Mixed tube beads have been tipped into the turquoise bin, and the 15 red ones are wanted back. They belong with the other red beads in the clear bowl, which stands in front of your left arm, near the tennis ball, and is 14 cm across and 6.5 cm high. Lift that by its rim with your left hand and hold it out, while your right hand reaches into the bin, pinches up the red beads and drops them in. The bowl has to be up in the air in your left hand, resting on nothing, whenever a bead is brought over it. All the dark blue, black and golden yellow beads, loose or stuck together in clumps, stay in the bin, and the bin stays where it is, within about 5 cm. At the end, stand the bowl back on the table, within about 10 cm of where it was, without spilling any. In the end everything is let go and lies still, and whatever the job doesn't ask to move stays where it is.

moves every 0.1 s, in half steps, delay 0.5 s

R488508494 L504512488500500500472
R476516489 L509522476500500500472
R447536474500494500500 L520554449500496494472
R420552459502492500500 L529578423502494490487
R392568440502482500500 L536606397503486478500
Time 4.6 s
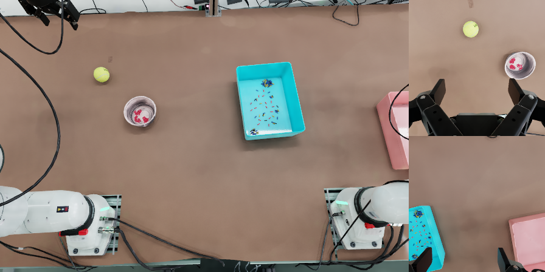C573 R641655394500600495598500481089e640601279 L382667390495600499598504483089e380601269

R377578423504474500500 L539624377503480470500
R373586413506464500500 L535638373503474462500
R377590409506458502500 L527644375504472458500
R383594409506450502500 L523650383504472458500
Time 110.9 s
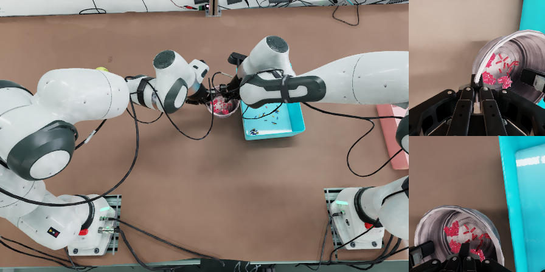C573 R514739359465594496593535491002e609613293 L496742357535593503593464508006e408613286

R504502496
hold
hold
hold
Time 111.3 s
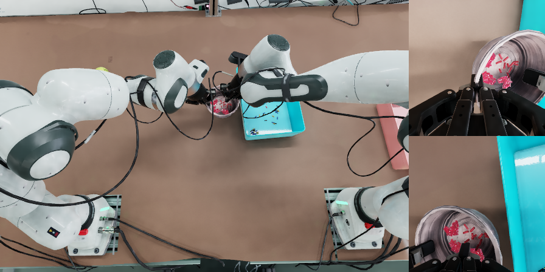C573 R514739359465594495593535490002e610613293 L496742357535593503593464508006e408613286

hold
hold
R500500502500502500517
R500500502500502500517
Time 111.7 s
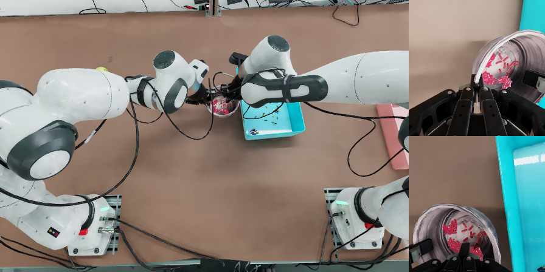C573 R515739358465594495593534490002e610613292 L496742357535593503593464508006e408613286

R506486506500500498517
R514472509500500498505
R541442522502498490500
R569418535503496482500
R608412554505490466500
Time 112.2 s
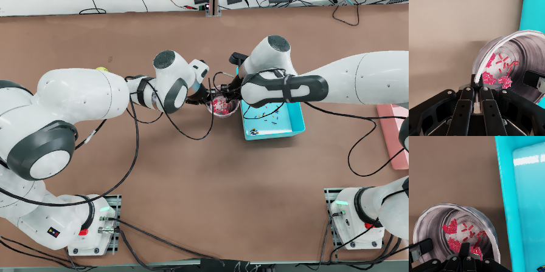C573 R515739358465594495593534490008e610613292 L496742357535593503593464508006e408613286

R635414569508488454500
R645460580508490450500
R645506584510490450500
R621576577507494462500
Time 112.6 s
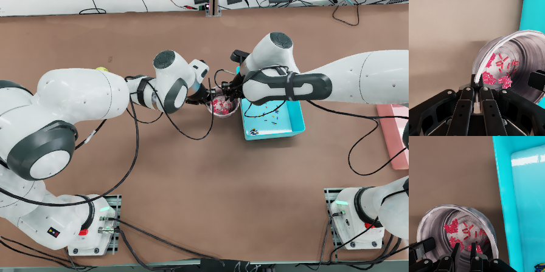C573 R517735359466594495594534491019e612611291 L496742357535593503593464508006e408613286

R599626568505496470500
R568662553505498480500
R544680546504498488500
R523666535504496492500
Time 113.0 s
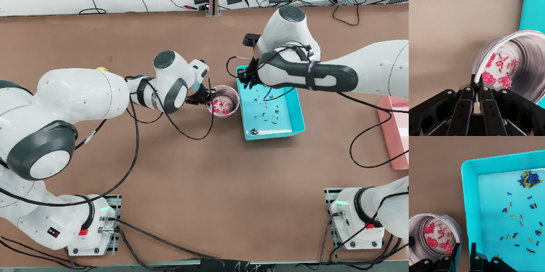C573 R537723367484599496599516499019e617607287 L496742357535593503593464508006e408613286

R513646529504496492500
R505612526506496492500
R501586526506496494500
R499560526506496494500
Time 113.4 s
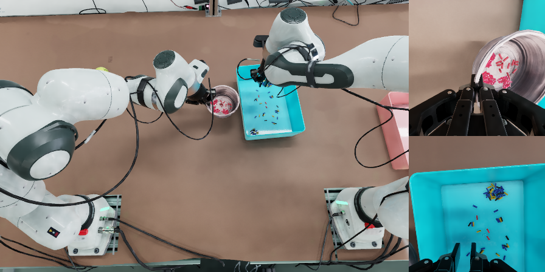C573 R552737374496600496600504500019e616610292 L496742357535593503593464508006e408613286

R499546526506496494500
R499534526506496494500
R499530528506496494500
R499528526506496494500
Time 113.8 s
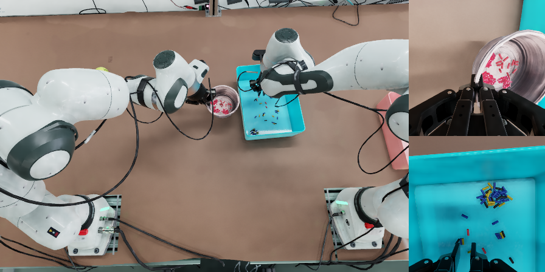C573 R554757375497600496600503499019e611617300 L496742357535593503593464508006e408613286

R499530526506496494500
R499528526506496494500
R499528526506496494500
R499524526506496494500
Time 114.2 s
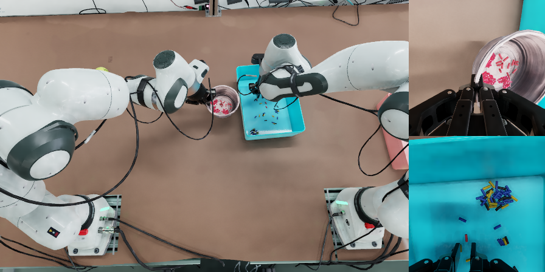C573 R555762374497600496600503499019e610620302 L496742357535593503593464508006e408613286

R499522526506496494500
R499520526506496494500
R499520526504496494500
R499520522504498494500
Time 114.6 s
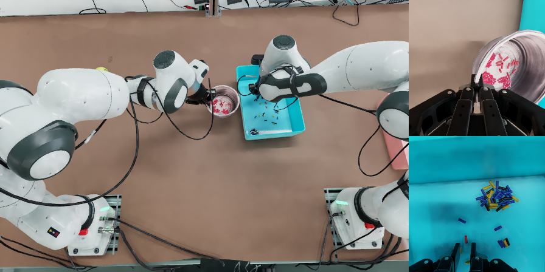C573 R554764374497600496600503499019e609620303 L496742357535593503593464508006e408613286

R497516516
R496508508
R496502502
R500500500500500500500
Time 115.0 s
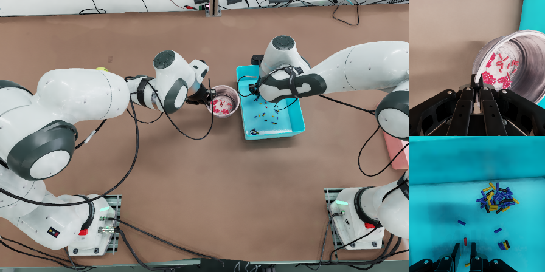C573 R555764375498600497600503501019e609621304 L496742357535593503593464508006e408613286

hold
hold
hold
hold
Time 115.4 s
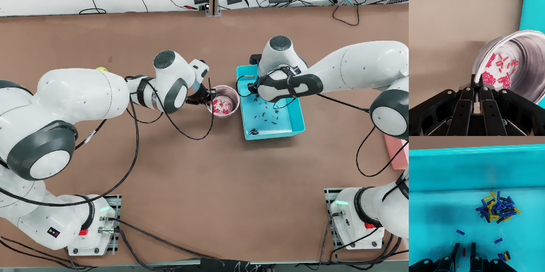C573 R555766378499600498600501502019e608623305 L496742357535593503593464508006e408613286

R502500498500500500481
R502502498500500500481
R502500498500500500481
hold
R504484496
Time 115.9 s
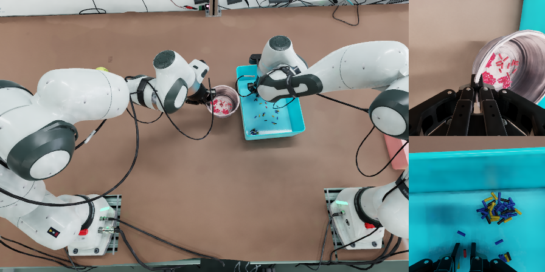C573 R554767378499600498600501502019e608623305 L496742357535593503593464508006e408613286

R504468494
R505426486
R503384480500500502498
R495338466498500508498
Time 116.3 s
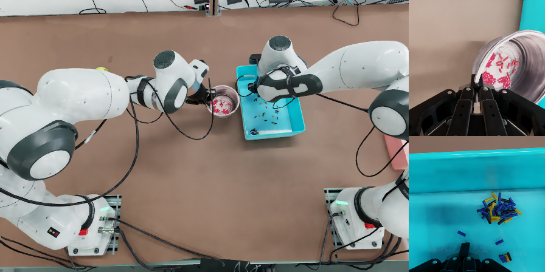C573 R554767378499600499600501502002e608623305 L496742357535593503593464508006e408613286

R488308449497500516498
R463306426495500526498
R443316412493500532498
R412362404493498536498
R386404407493498538498
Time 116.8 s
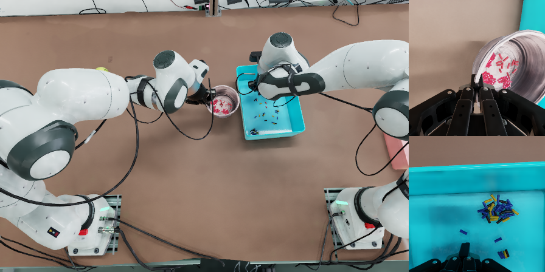C573 R554760379499600499600501502002e610620303 L496742357535593503593464508006e408613286

R367468415493496536498
R359518426493496534498
R380554443495498526498
R400574458495498520498
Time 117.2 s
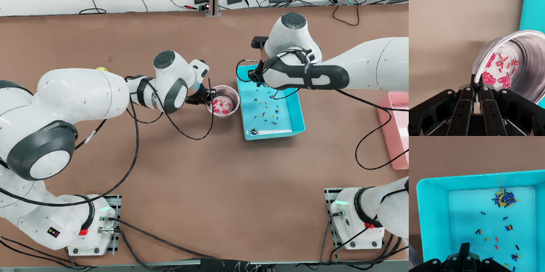C573 R546734374488599500599512500002e616610292 L496742357535593503593464508006e408613286

R429570471495498514498
R451554482496498510498
R466522491498498508498
R474498497498498508498
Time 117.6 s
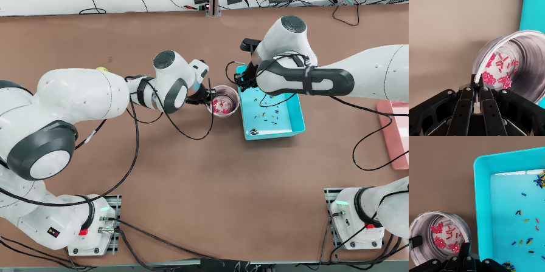C573 R527728363472596498596528501002e616608287 L496742357535593503593464508006e408613286

R480484497498498508498
R482482495498498508498
R484484493498498508498
R486486491498498506498
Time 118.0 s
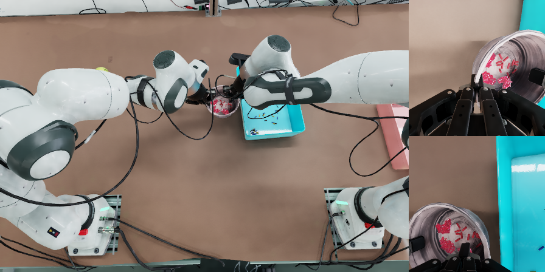C573 R518740359469595497595531500002e611612292 L496742357535593503593464508006e408613286

R488488494498498506498
R494490494
R498492496
R504494498
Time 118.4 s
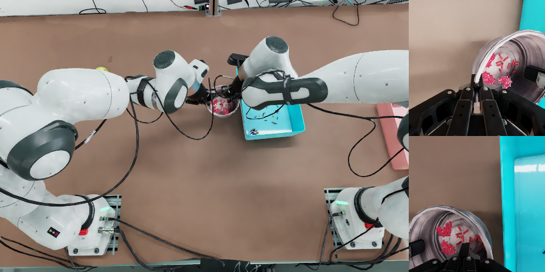C573 R516741359468595497595532500002e610613293 L496742357535593503593464508006e408613286

R506496498
R506496498
R506496498
R504496498
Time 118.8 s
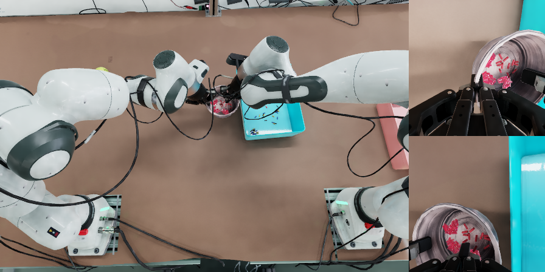C573 R514740358465594496594535501002e610613293 L496742357535593503593464508006e408613286

R504498496
R504500494
R504500494
R504502496
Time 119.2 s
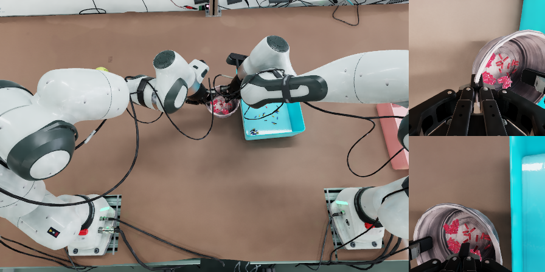C573 R514739359465594496594535501002e610613293 L496742357535593503593464508006e408613286

R504502496
R504502498
R504500498
hold
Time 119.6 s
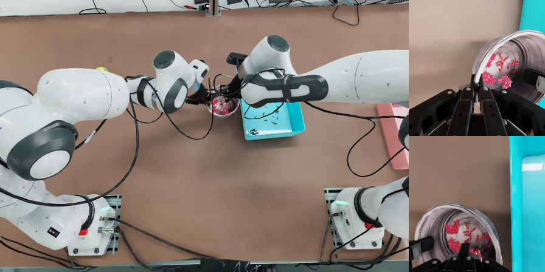C573 R514739359465594496594535501002e610613293 L496742357535593503593464508006e408613286

hold
hold
hold
hold
hold
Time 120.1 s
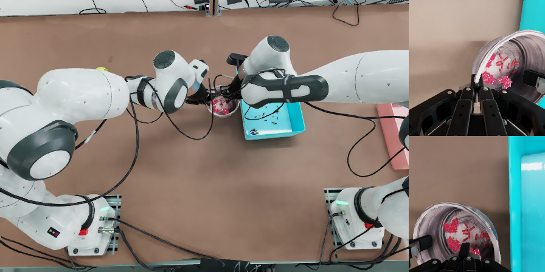C573 R515739358465594495594535501002e610613293 L496742357535593503593464508006e408613286

R500500502500500500514
R500500502500500500514
R506488502500500498514
R512476502
R538450505502494492500
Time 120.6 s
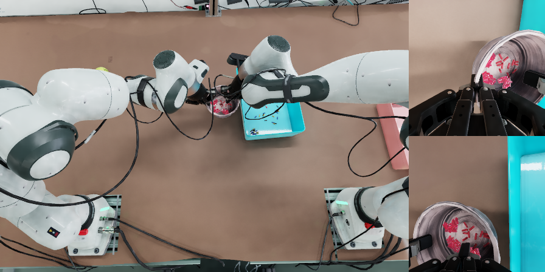C573 R515739358465594495594535501002e610613293 L496742357535593503593464508006e408613286

R562426510505488486500
R603416516509476474500
R637414519511466462500
R661446524514458457500
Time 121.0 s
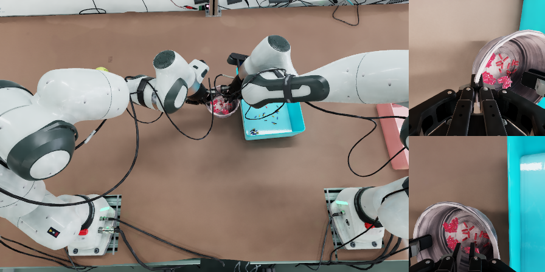C573 R515738358465594495594535501016e611612292 L496742357535593503593464508006e408613286

R671478527516456455500
R657538532516462461500
R643584536513470466500
R611624534509480478500
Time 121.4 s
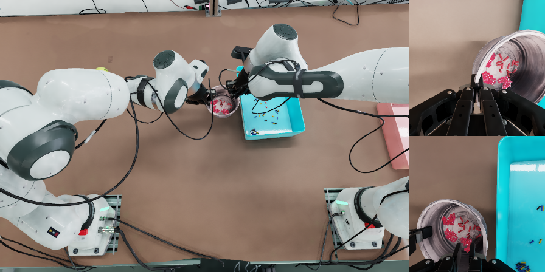C573 R523729359472596493595529508016e615609288 L496742357535593503593464508006e408613286

R585646539506488488500
R552654540506492494500
R532652539506494494500
R513634537506496494500
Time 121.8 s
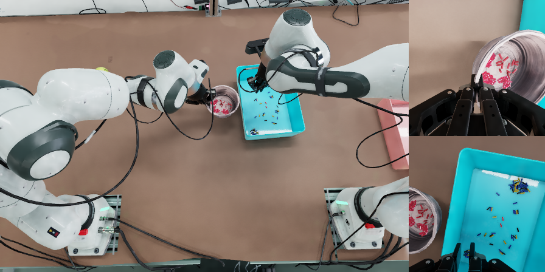C573 R547725362492600495596509528016e621605283 L496742357535593503593464508006e408613286

R503616532504496496500
R497588528504496496500
R495568528506496496500
R493550530506496496500
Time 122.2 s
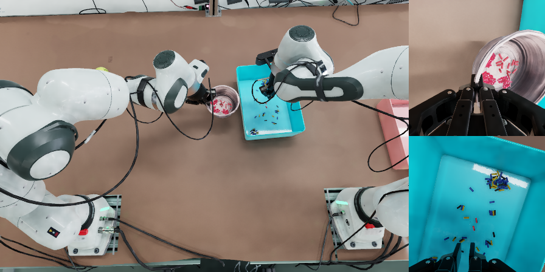C573 R561743364498600496594503533016e620607288 L496742357535593502593464508006e408613286

R493540532506496496500
R493532530506496496500
R493528530506496496500
R493528530506496496500
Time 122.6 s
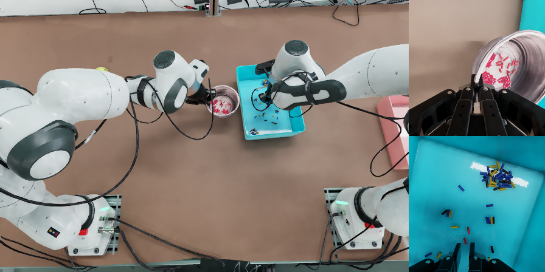C573 R563759365498600495594503533016e616613296 L496742357535593502593464508006e408613286

R493528528506496496500
R493526528506496496500
R493526528506496496500
R493524528506496496500
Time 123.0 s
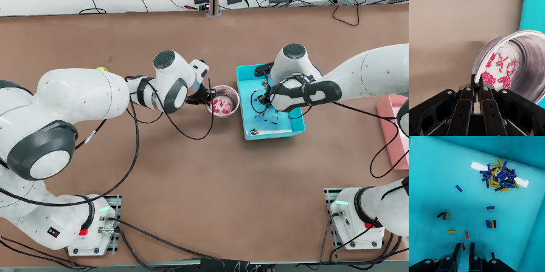C573 R563763365499600495594503533016e615615298 L496742357535593502593464508006e408613286

R493522528506496496500
R493520528506496496500
R493518528506496496500
R491518524506498498500
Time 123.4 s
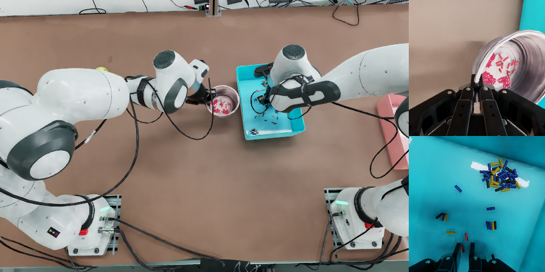C573 R563764365499600495594503533016e614615299 L496742357535593502593464508006e408613286

R491514516
R494508506
hold
hold
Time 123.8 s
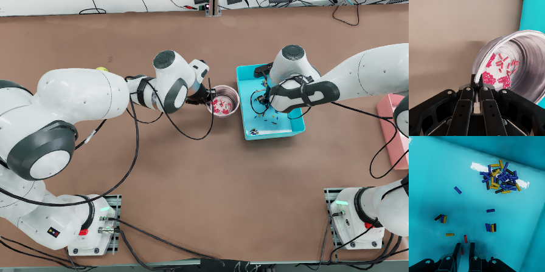C573 R563765366499600496594502535016e614616300 L496742357535593502593464508006e408613286

hold
hold
R500502498500500500484
R500502498500500500484
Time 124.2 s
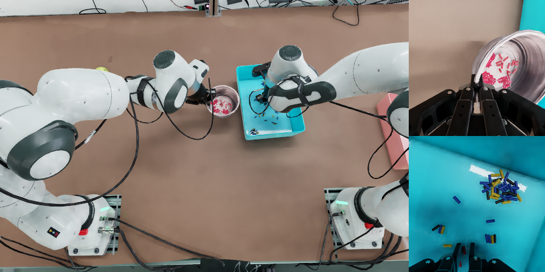C573 R562767369500600498594501535016e613618302 L496742357535593502593464508006e408613286

R500502498500500500484
R504500498
R504484498
R504468496
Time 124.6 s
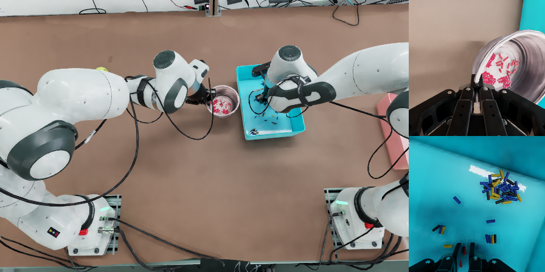C573 R562767369500600498594501535016e613618302 L496742357535593502593464508006e408613286

R500424492
R496382488
R481334479
R467302467
R438300456498500510498
R414312449495502520498
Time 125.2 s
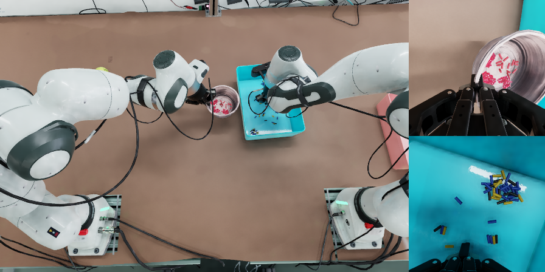C573 R561766369500600499594501535002e613617301 L496742357535593503593464508006e408613286

R378360445493502534498
R354402446490500542498
R342466452490496544498
R337512462492496544498
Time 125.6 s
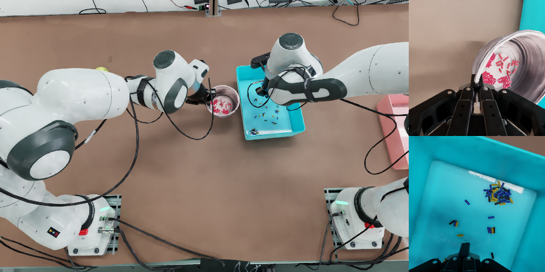C573 R558748369500600500593500535002e616611294 L496742357535593503593464508006e408613286

R361548473493496536498
R383570481493496528498
R414564491493496520498
R438548496495496514498
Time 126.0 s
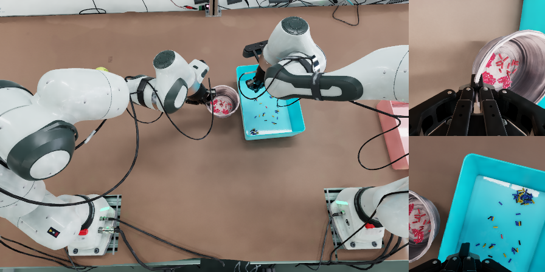C573 R540728363486599499593514533002e619606285 L496742357535593502593464508006e408613286

R458520498496496510498
R472496497498496510498
R480482497498496508498
R484476495498496508498
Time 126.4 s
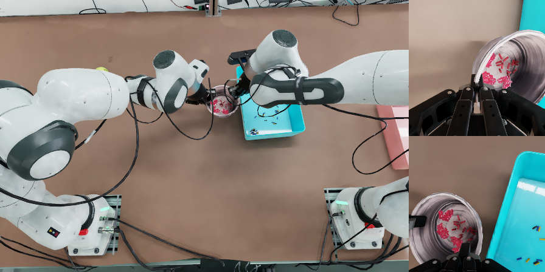C573 R521735359471596498590528533002e614609289 L496742357535593502593464508006e408613286

R484478493498496508498
R486480491498496508498
R490482492498496506498
R496486494
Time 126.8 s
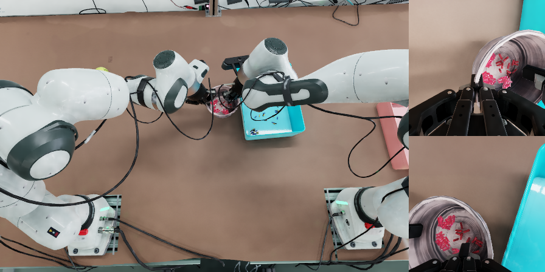C573 R517742359469595497589530533002e610614294 L496742357535593502593464508006e408613286

R502488496
R506492496
R508494496
R508496496
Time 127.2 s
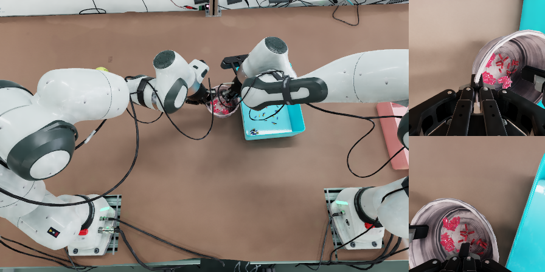C573 R515740359467594496588532534002e610614294 L496742357535593502593464508006e408613286

R506498496
R506500496
R504502496
R504504496
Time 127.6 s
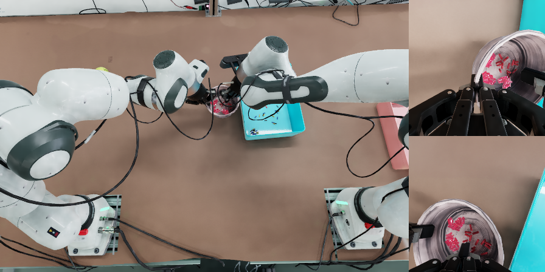C573 R514739359466594496588534535002e610614294 L496742357535593502593464508006e408613286

R504502496
hold
hold
hold
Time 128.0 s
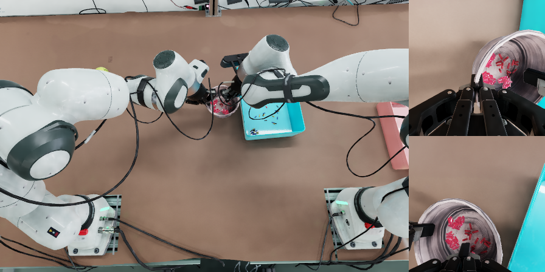C573 R514739359466594495588534535002e611613294 L496742357535593502593464508006e408613286

hold
hold
hold
hold
R498502502500500500516
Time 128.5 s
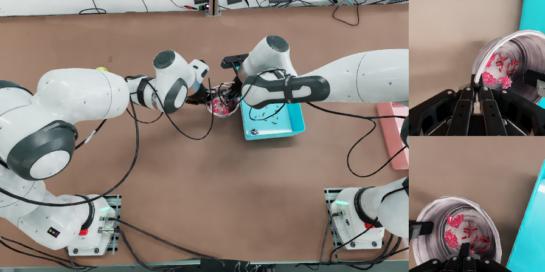C573 R515739358466594495588533535002e611613293 L496742357535593502593464508006e408613286

R498500502500500500516
R506486502500500500516
R514472505500500498505
R546442506502496492500
R578418505503490482500
